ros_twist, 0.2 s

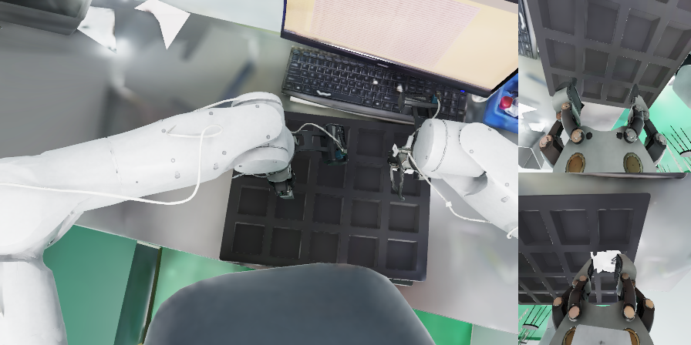R 393 -307 155, 18 -4 -98, -20 -98 0, 38. L 384 -63 188, 1 -22 -98, -100 -1 0, 86. Camera 191 4 994, 24 -2 -97, -7 -100 0

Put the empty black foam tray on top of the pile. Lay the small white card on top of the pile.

right_twist: {linear: {x: 0.036, y: 0.064, z: -0.056}, angular: {x: -0.03, y: 0.01, z: -0.05}}
right_gripper: {position: 0.036}
left_twist: {linear: {x: 0.038, y: 0.124, z: 0.041}, angular: {x: -0.04, y: 0.03, z: 0.27}}
left_gripper: {position: 0.103}
